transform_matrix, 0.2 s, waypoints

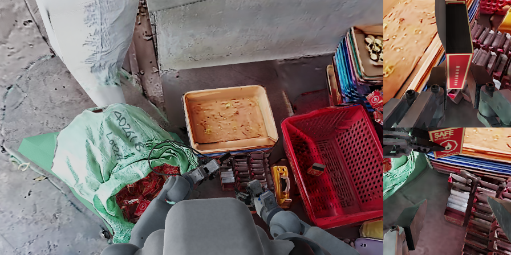R 305 -179 297, 68 30 -67, 40 -92 -1, 69. L 420 -104 263, 53 -63 -57, -84 -51 -21, 19. Camera -1 24 1517, 43 -1 -90, -6 -100 -2
right matrix: 0.618 0.396 0.679 0.305 0.256 -0.918 0.302 -0.179 0.744 -0.013 -0.669 0.297; gripper: 0.069
left matrix: 0.156 -0.836 0.526 0.420 -0.589 -0.506 -0.630 -0.104 0.793 -0.212 -0.572 0.263; gripper: 0.019

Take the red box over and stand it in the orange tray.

right matrix: 0.743 0.214 0.634 0.241 0.149 -0.977 0.154 -0.246 0.652 -0.020 -0.758 0.247; gripper: 0.065
left matrix: 0.314 -0.742 0.593 0.540 -0.490 -0.661 -0.568 -0.101 0.813 -0.112 -0.571 0.263; gripper: 0.016
